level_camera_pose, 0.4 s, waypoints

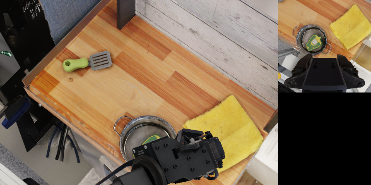R 60 650 158, -5 97 22, 99 8 -13, 51. Camera 768, 0 93 38, 100 0 0
R515662290495597522599508487051

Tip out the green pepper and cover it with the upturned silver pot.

R519668288478589539596512526051
